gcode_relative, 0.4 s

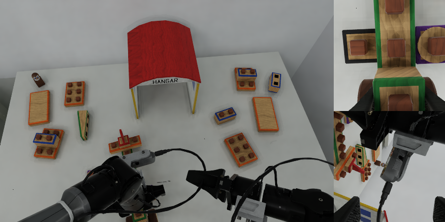R 178 -46 229, 45 85 -28, -8 35 94, 62. L 162 94 99, -4 -4 -100, 17 -99 3, 31. Camera 31 36 772, 50 -6 -86, -11 -99 0

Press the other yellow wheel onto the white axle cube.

T1 G91 G1 X0.0 Y0.0 Z0.0 A0.0 B0.0 C0.0 S62.9
T2 G91 G1 X-0.3 Y0.4 Z-9.8 A0.3 B0.1 C-0.6 S0.0
